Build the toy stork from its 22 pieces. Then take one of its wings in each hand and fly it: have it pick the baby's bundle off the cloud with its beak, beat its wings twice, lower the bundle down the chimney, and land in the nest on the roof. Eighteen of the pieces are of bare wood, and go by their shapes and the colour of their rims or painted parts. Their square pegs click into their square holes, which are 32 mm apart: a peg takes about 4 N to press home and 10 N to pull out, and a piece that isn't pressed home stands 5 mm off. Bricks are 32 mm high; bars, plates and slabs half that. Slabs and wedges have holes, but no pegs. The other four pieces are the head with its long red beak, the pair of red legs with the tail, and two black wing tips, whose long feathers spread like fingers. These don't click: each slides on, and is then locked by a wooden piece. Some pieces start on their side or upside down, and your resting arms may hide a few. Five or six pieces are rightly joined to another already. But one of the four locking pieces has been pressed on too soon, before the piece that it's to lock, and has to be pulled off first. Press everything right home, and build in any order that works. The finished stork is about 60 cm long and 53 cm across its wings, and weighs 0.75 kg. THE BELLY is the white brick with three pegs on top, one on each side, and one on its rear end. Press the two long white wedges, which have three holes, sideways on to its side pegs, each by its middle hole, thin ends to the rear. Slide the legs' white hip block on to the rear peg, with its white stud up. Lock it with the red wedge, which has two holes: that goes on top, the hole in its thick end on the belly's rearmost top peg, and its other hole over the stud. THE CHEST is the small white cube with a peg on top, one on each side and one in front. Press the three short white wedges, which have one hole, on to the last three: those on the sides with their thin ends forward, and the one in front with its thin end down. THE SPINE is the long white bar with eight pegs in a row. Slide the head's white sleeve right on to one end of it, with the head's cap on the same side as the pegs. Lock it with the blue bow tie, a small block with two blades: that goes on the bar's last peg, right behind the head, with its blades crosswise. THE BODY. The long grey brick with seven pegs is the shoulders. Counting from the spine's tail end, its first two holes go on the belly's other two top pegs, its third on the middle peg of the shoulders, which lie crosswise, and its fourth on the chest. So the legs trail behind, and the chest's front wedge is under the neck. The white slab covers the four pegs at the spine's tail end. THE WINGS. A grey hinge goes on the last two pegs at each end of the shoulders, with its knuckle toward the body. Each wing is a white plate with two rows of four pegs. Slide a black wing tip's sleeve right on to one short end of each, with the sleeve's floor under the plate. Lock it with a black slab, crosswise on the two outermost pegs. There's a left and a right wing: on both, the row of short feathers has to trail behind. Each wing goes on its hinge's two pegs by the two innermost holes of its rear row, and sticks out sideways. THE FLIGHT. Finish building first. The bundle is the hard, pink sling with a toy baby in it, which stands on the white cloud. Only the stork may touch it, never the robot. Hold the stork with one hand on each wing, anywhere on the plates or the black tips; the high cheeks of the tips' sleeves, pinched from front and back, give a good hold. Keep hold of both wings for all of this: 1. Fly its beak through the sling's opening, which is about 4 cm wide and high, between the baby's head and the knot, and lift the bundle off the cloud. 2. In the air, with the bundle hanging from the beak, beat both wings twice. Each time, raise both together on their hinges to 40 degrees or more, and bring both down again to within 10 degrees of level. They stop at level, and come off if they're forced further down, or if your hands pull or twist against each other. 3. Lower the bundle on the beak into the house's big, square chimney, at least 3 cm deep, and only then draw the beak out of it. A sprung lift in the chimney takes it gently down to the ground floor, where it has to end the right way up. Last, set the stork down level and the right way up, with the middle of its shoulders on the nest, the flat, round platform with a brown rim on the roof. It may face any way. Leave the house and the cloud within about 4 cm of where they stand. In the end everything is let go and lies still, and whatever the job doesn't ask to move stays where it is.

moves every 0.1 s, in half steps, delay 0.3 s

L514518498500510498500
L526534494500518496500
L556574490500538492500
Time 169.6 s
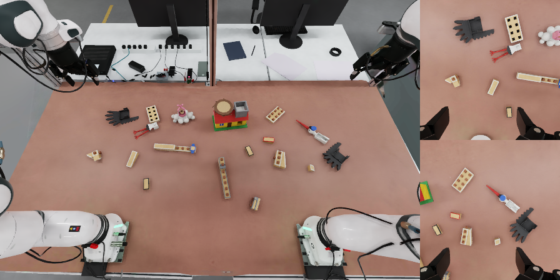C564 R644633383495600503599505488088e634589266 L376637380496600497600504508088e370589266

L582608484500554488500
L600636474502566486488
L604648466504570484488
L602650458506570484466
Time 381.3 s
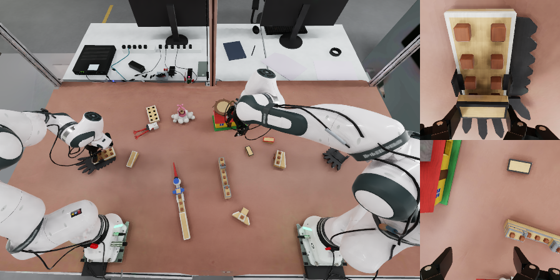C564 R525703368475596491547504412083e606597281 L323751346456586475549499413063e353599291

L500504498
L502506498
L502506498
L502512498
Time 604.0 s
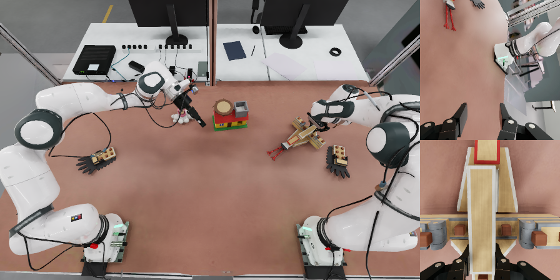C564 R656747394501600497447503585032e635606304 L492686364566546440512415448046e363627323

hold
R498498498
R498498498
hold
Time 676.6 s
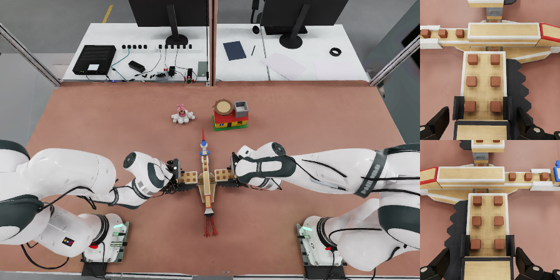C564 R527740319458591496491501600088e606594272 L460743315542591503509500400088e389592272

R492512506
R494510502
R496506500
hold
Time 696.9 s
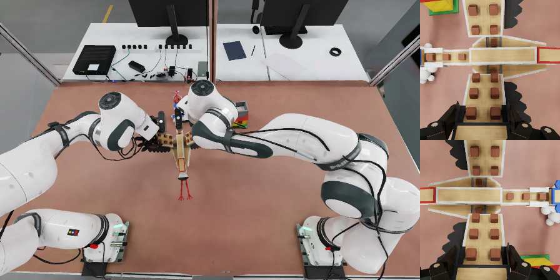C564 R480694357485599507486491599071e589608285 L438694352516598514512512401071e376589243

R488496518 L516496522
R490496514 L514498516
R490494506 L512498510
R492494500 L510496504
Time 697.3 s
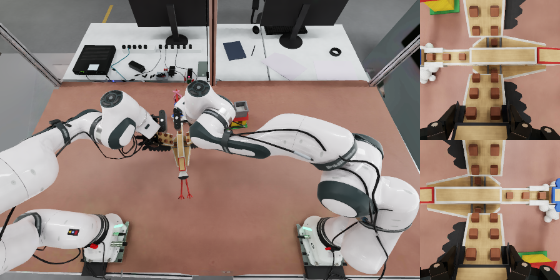C564 R480694358488599509487490599071e587610286 L439694353515598514512512401071e377588245

R492492496 L508496498
R492492494 L506496496
R492494494 L506498494
R492494494 L504498494
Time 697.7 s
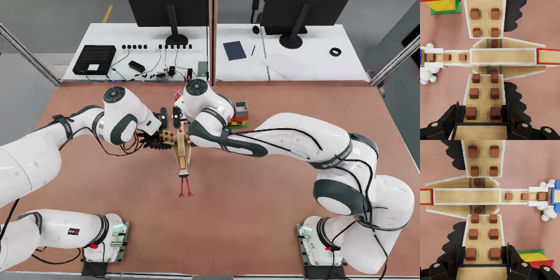C564 R480694360489599509488489599071e586611287 L440694356515598512512511401071e377588248

R494496494 L502500494
R494496494 L502500496
R496496496 L500500496
R498498496
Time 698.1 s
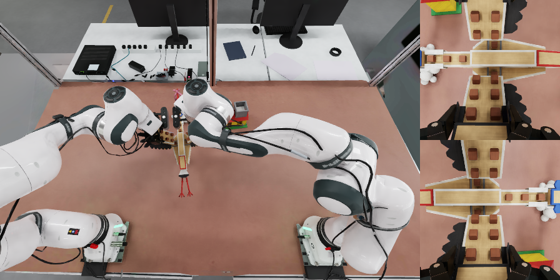C564 R480694360489599509488489599071e586611287 L440694356515598513513511401071e377588248

hold
hold
hold
hold
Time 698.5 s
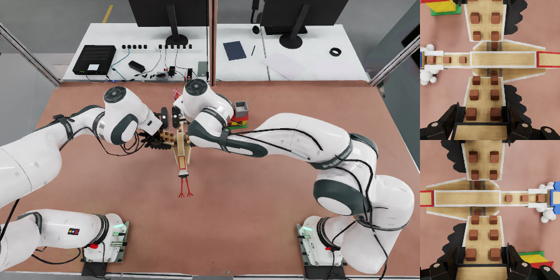C564 R479694360488599510488489599071e586611287 L440694355515598513512511401071e377588248

hold
R504502498
R504502498
R504502500
hold
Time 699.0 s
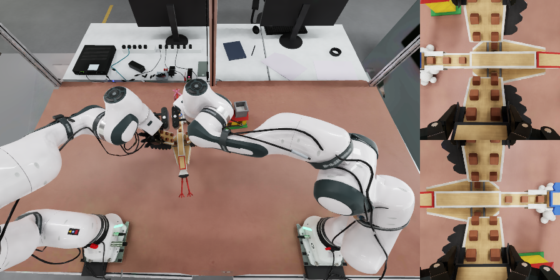C564 R479693360488599510487489599071e586611287 L441694355515598513512511401071e377588248

hold
hold
hold
hold
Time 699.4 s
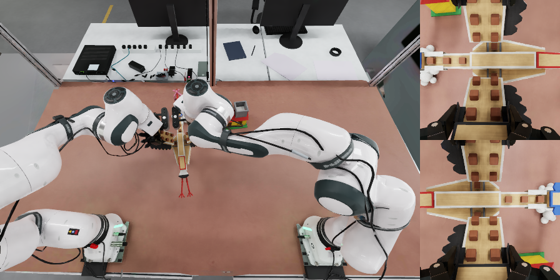C564 R479693360487599509488489599071e586611287 L441694355515598513512511401071e377588248

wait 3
R512502502500500502490 L490504500502500498490
R522504504500498506490 L482508498502502494490
R530506506498498516490 L472510498502504486490
R538508506496496522490 L466512496504504478490
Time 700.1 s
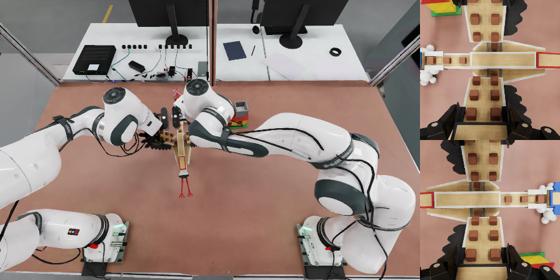C564 R479694360487599509488489599071e586611287 L441694355516598513513511401071e377588247

R544510506496494534490 L462514494506506466490
R550512504496494542490 L460518490506506458490
R552518500496494548490 L460522490508508452490
R554520498496494550490 L462526488508508450490
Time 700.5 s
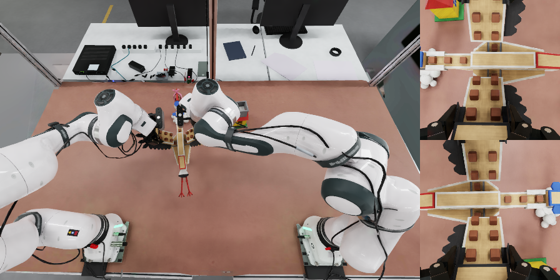C564 R480695361477597507488490599071e591608286 L438695356525596514514511402071e375588246

R552524498496494550490 L466528490508508450490
R550526500496494550490 L468530492510508450490
R546526504498494550490 L470530498510508450490
R542528506498494550490 L470532500508508450490
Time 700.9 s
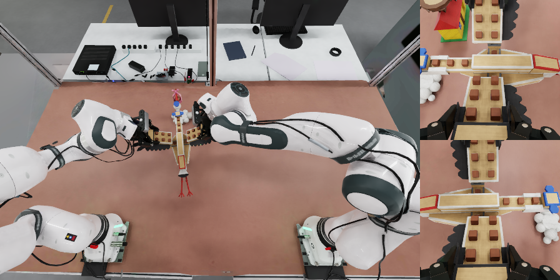C564 R484697362451587502488491599071e600602286 L434697355551584516514510402071e369588244

R536524510498496542490 L472534506508508456490
R528522516498496536490 L474536514506508464490
R522520518498496528490 L476534516506506474490
R516516520498496524490 L476532518504504480490
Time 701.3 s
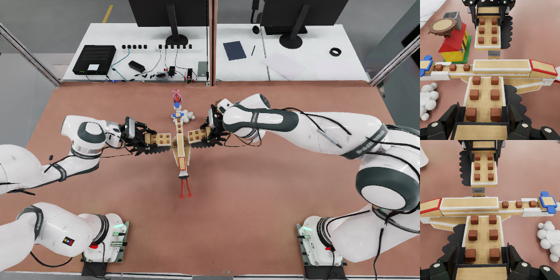C564 R488701361428569498488491599071e607600288 L431700353574565517514510402071e364588248

R514512520500498516490 L478524520504502488490
R512506520500500512490 L480516520502500494490
R508500520502500508490 L484510522502500496490
R506496518502500508490 L488506522
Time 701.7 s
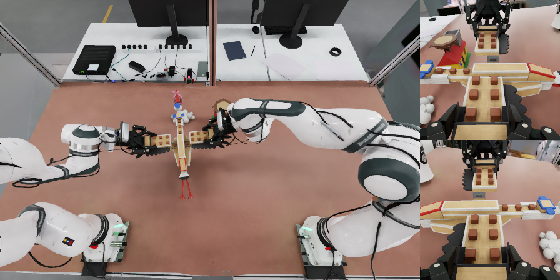C564 R490703360418558495488491599071e610601292 L430703352584552516513510401071e364588254

R506494518502500506490 L488506520
R506494516 L486506520
R504496516 L486508520
R504496516 L486508520
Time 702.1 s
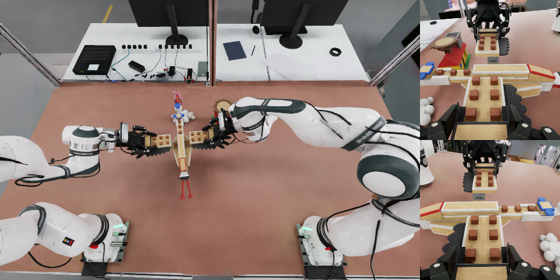C564 R490704360417555495488490599071e610602293 L430704352585550517513511401071e364588256

R506496516 L486508520
R506496516 L488508518
R504496516 L488508516
R504496514 L488508514
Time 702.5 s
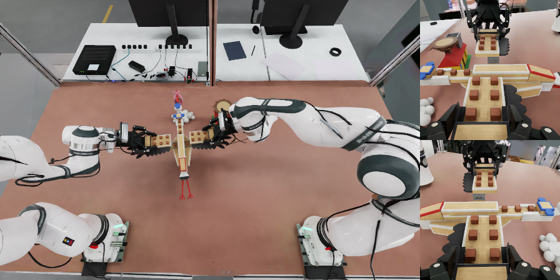C564 R490704360416555496488490599071e611602294 L430704352585549517513511401071e364588256

R504496512 L486508512
R502496512 L486506510
R502498512 L486506510
R502498512 L486506510
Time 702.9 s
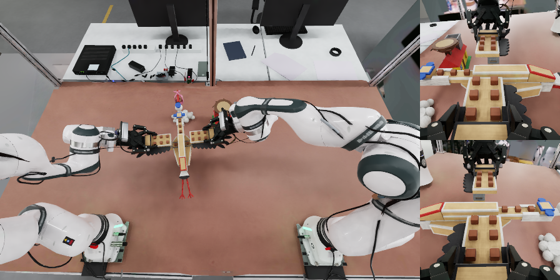C564 R490704361416555496489490599071e611602294 L430704353586549516512511401071e365588258

R502498512 L486506510
R502498512 L486506510
R502498512 L486506510
R502498512 L486506510
R502498512 L486506510
R502498512 L486506510
R496494510502498500490 L490502510
R492492510502500496490 L496496512500498506490
R488486508504500484490 L500490510500496516490
R486480506504502474490 L502484510498496526490
R480472504506504460490 L510476506494494540490
R476466498508504452490 L516462502494494550490
R474460496510506446490 L522452500494494558490
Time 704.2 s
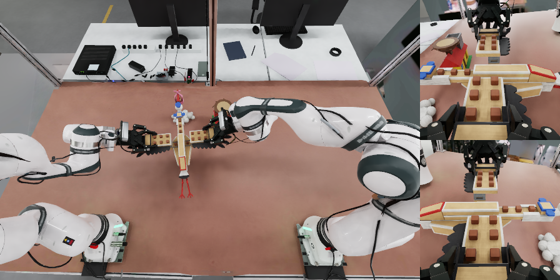C564 R490704361418557496488490599071e610602293 L430704354585551517513511401071e365588257

R472456494512506444490 L526448498496494560490
R468458494512506442490 L528452498498492560490
R468462496510506442490 L530458500498492560490
R466468500508506442490 L532464504498492558490
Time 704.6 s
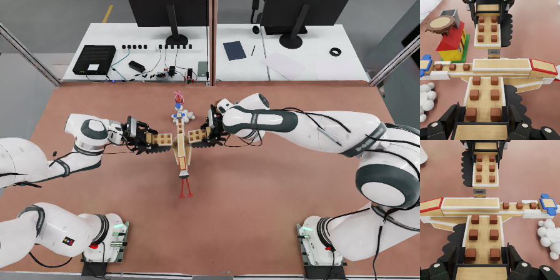C564 R487701361434575499488491599071e606601289 L432702355569570515512509401071e366588251

R464474506508506442490 L532468508498492558490
R462486510508504448490 L530472512498492550490
R460496514508504452490 L526476514498494546490
R464506516508502462490 L520484518500496536490
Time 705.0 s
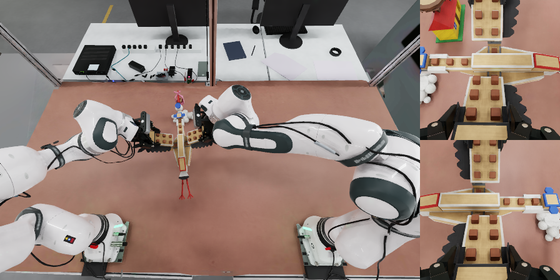C564 R485695358458591504489490599071e601601284 L436697353545588514512509401071e369588245

R470510518508502468490 L518490520500496528490
R478510518508502478490 L516494518500498518490
R482508514508502484490 L514494516502500512490
R486504512508502488490 L514492514502500508490
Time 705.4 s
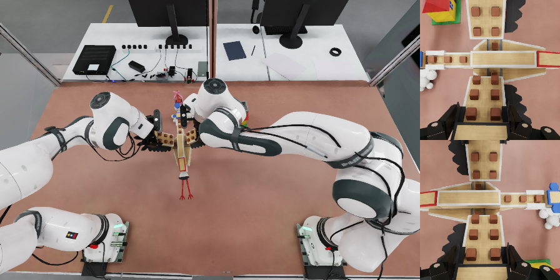C564 R482692358476597506488491599071e594605285 L439694353526596513513510401071e373588244

R488502508508502490490 L514490510504500506490
R490500506508502490490 L514490508504500506490
R490500506506502492490 L514492508
R488502504506502494490 L510494506
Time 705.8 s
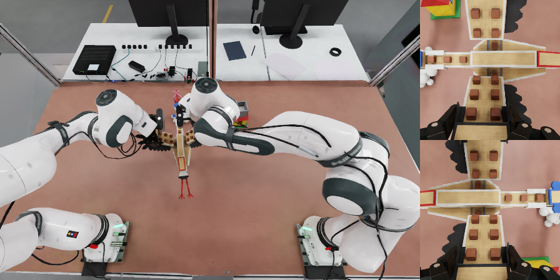C564 R480693359481598506487492599071e590608287 L439695354521597512513510401071e375588246

R488502504 L506496504
R488502504 L504498504
R492500502 L504500502
R496498502 L504500500
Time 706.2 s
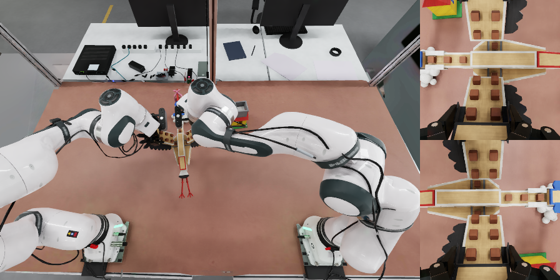C564 R480693359485598508488490599071e589609286 L440694355519597514513511401071e375588247

hold
R500496500 L504500498
R500496500
L502502498
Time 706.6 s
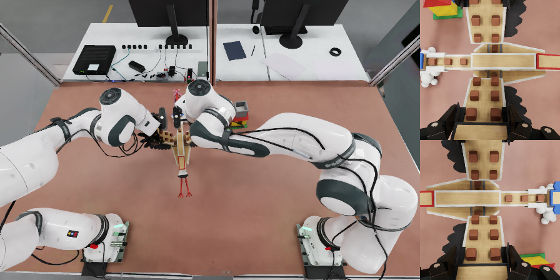C564 R479694360486599509488489599071e587610287 L440694355518597514513512401071e376588247

L502502498
L502502498
L502502498
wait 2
R512500502 L494506496500500496490
R522502504498498504490 L486508496500502492490
R530504504498498514490 L478512496502502482490
R540508506496496524490 L468516494502504472490
R546514502492494538490 L460520488506508460490
R552516498490492548490 L456522482508508452490
R556518494492492554490 L456520478510508446490
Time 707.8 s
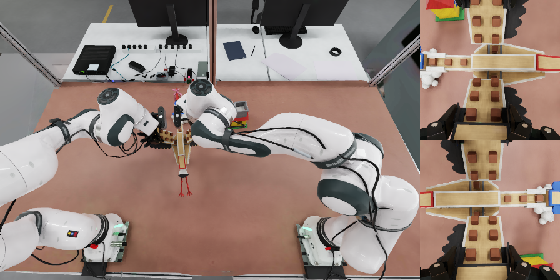C564 R479694361484598510489488599071e588610287 L440694356521597514514511402071e375588247

R558520492492492556490 L456518476512508444490
R556524490494492556490 L458516474512508444490
R554526492496492556490 L460516476514508444490
R552528494496492554490 L464516480514506444490
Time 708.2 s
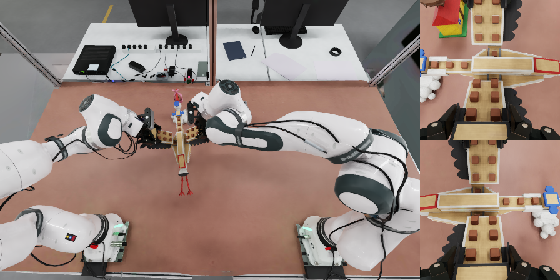C564 R482696363462593505488490599071e596604286 L437697358543589514514509401071e371588248

R550530496498494552490 L468518482512508442490
R544528498498494544490 L472520488512506450490
R538528502500496538490 L472522494512506456490
R530524504500496530490 L476522498510504466490
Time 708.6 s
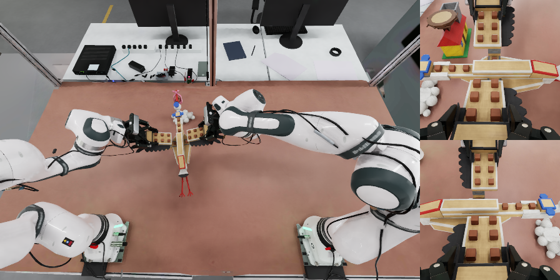C564 R486699363432574499488491599071e605601289 L432701356570570516513509401071e365588251

R526520506500496526490 L478518498510502474490
R524514508502498518490 L482510500508500482490
R522506508502498512490 L484502502508500488490
R516500506504498510490 L486498502508498490490
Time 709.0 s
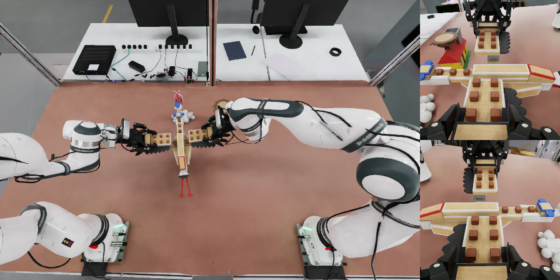C564 R489703362419559496488491599071e609602293 L430704355584553515512508401071e364588258

R512494504504498510490 L488496500510498490490
R512494504504500508490 L488494500510498492490
R512496502502500508490 L488494498508498492490
R512496502502498506490 L488494498508500492490
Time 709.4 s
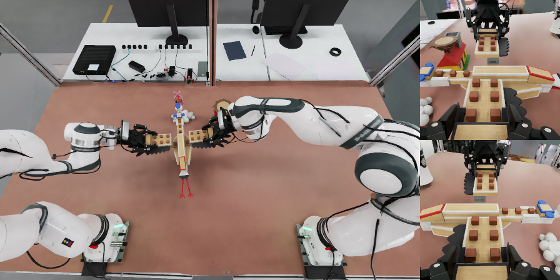C564 R489704362417555495488491599071e610603295 L430705355586549514512508401071e365588261

R512498502502498506490 L488494498508500492490
R512498502502498506490 L490494498508500492490
R512498502504498506490 L490496498506498494490
R512502502 L490498496
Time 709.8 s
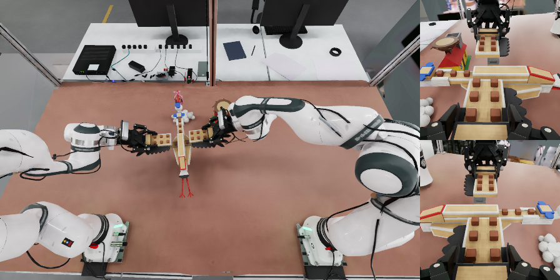C564 R489704362416554495488491599071e610603295 L430705355587548515512509401071e365588262

R512504500 L490502494
R510506500 L488504494
R508506500 L488504496
R508506500 L488504496
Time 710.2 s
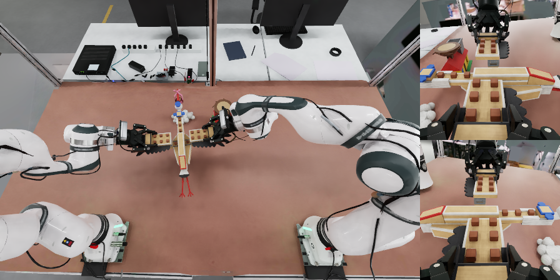C564 R490703363414552495488490599071e611603295 L430704355588544516512510401071e365588262

R508506500 L488502496
R508506500 L488502496
R508506500 L488502496
R508506500 L488502498
R508506500 L488502498
R508506500 L488502498
R508496500 L496492498500498506490
R506488498500502496490 L504482498500496510490
R514468498502502490490 L516462496500496516490
R522450496502502484490 L526444494498496520490
R534424492502502476490 L540418490496496526490
R542406486502504470490 L550398486496496528490
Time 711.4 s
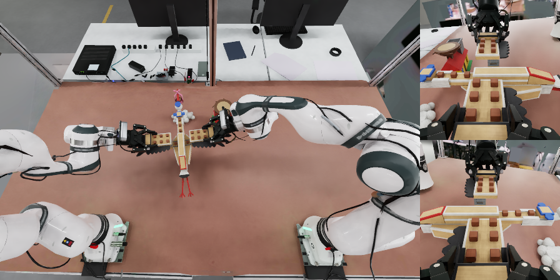C564 R490703362414551495488489599071e612603295 L430704355588545516512511401071e365588261

R550394482504504466490 L558384484496496530490
R556390482504506464490 L564380484496496530490
R562400482504506468490 L570390484498496528490
R568412484504506472490 L574402488500496526490
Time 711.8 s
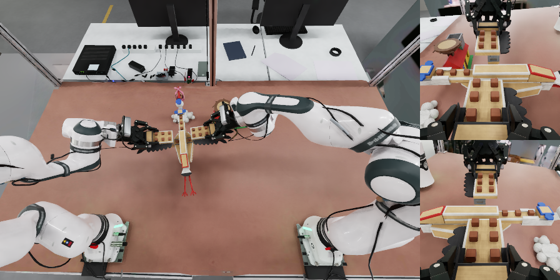C564 R492694363419558495487490599071e613599289 L435696355582555517513510401071e363588252

R582436486504504476490 L584426488500498520490
R592452488504504480490 L594444490500498516490
R602472490502504484490 L602464492500498512490
R610484490502504488490 L608478492500498510490
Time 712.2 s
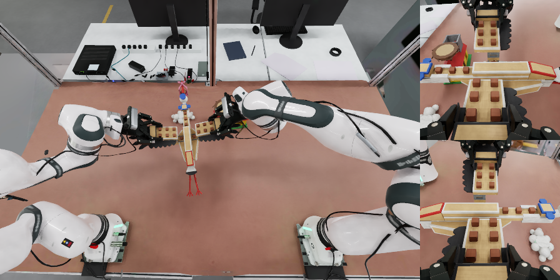C564 R499680360426567497486490599071e616593276 L444681353575565516513510401071e362589241

R592492492502504490490 L590488498502498508490
R596494494502504492490 L592494500502500506490
R600494496504504494490 L596496500
R588490498 L584494502
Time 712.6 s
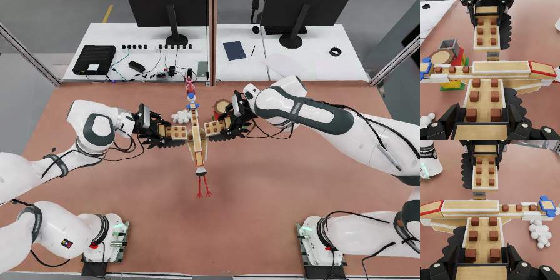C564 R511676358430571497486491599071e619590266 L456676351572568516513509401071e364589240

R596488498 L594492500
R602486496 L600492498
R588486496 L586490498
R596486494 L594490496
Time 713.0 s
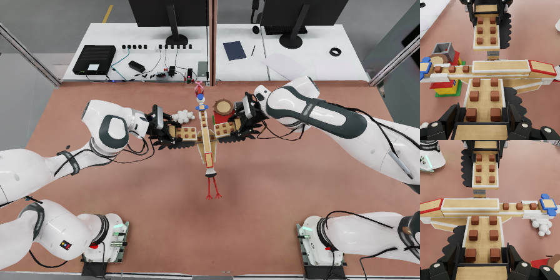C564 R522677357431572497486492599071e621589260 L467677350571569515512509401071e367588245

R602486494 L600490496
R588486496 L588490496
R596486494 L596490494502496498490
R600486494502502498490 L600492494
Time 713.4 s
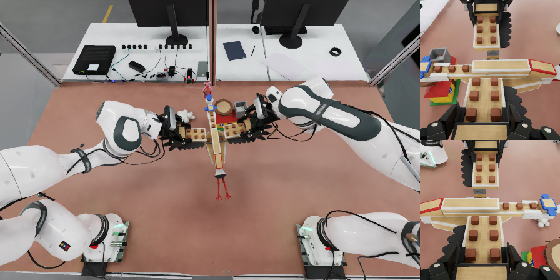C564 R533678356431573497486491599071e623588255 L478678349570570515512509401071e372588250

R586486496 L588490494
R594486494 L594490494
R600488494 L602490494
R588490494 L590490494
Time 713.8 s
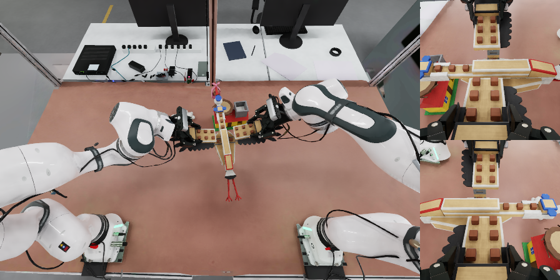C564 R543678355431573497486491599071e625588250 L488678348570569515512509401071e376588255

R596490492502500494490 L598490492
R602490490502500494490 L606490490
R590488492502500492490 L594488490
R598490492502500492490 L602492490
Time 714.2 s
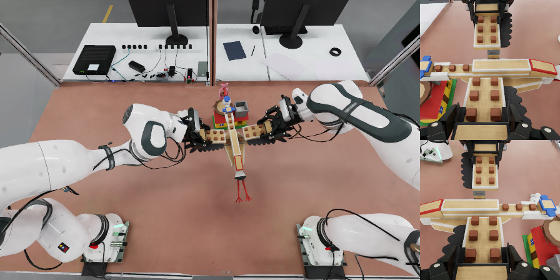C564 R555678354430571497487492599071e627588246 L500678347571569515513509401071e381589261

R600494490502500492490 L604494490502496500490
R584494492502500492490 L588492490
R580500492502500492490 L584498490
R574506492502500492490 L578504490
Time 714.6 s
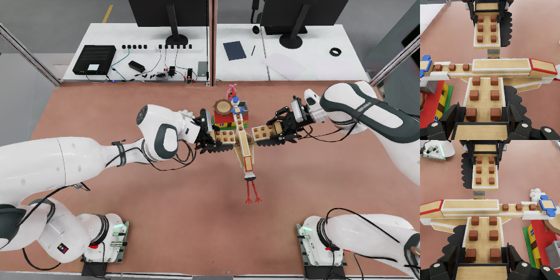C564 R566678354430571497487492599071e628588243 L511679346570570515513509401071e386591266

R560504492502498492490 L564502490
R552510492502498492490 L556508490
R542514494502498492490 L546510490
R536516494502498492490 L540510490
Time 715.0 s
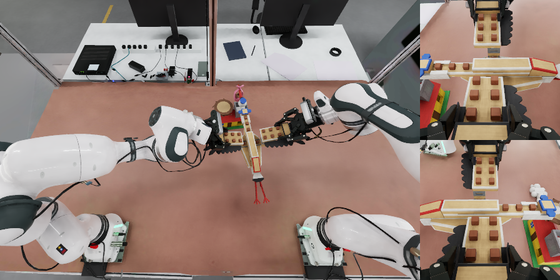C564 R575680353430571497488492599071e629588242 L519681346569570515513509401071e391593271

R530510496502498492490 L534502492
R526510500502500492490 L530500494
R522512502502500492490 L528498496504496496490
R522514504502500492490 L526500496504496496490
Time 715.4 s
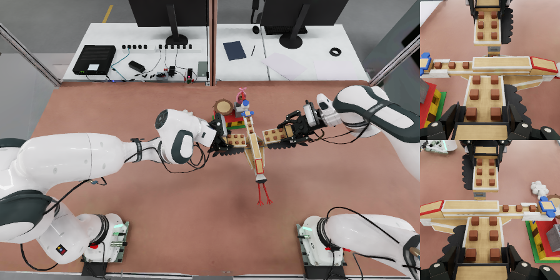C564 R578682352430571497487491599071e629588242 L522684345569571515513508401071e394594274

R520516504502500494490 L526500498504496496490
R518516506502500494490 L524500500504498494490
R518516508502500494490 L522498500504498494490
R516512510 L520492502504496494490
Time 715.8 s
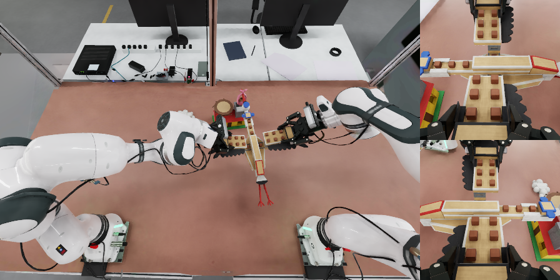C564 R579685351430571497487492599071e629588242 L523688345569571515513508401071e395595275

R514508512 L520488502504496494490
R514504512 L518484502504496494490
R512502512 L518482502504496494490
R512502512 L518480502504496496490
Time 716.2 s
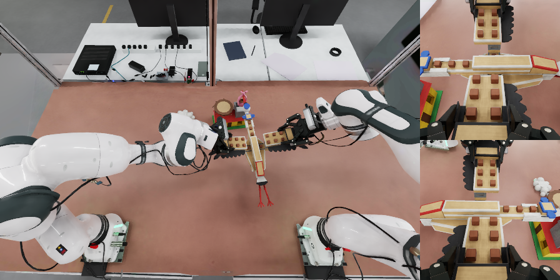C564 R580687351430572497487492599071e629588242 L524690344569571514512508401071e396596276

R512500510 L518482500504496496490
R510502506 L516484498
R506502504 L514488498
L510492498
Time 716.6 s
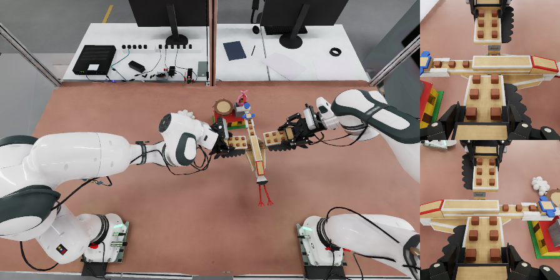C564 R581687351431572498488491599071e629588243 L524689345569570515513508401071e396596276

L506494498
L504496498
R496500500 L504496498
R496500498 L502496498
